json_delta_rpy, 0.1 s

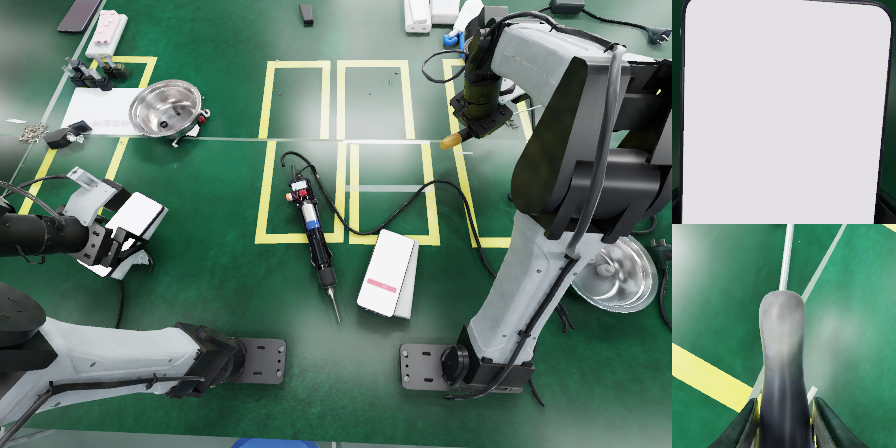R 475 -283 61, 18 -37 -91, -86 -50 4, 28. L 209 416 68, 32 -15 -93, -41 -91 1, 73. Camera 53 4 559, 36 3 -93, 3 -100 -2

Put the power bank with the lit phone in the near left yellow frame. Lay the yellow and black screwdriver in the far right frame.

{"right": {"position": {"x": 1.3, "y": 9.2, "z": 0.0}, "rotation": {"roll": 0.1, "pitch": -0.2, "yaw": 2.5}, "grip": 0.00}, "left": {"position": {"x": 5.1, "y": 8.6, "z": 0.5}, "rotation": {"roll": 0.0, "pitch": 0.1, "yaw": 1.0}, "grip": 0.33}}
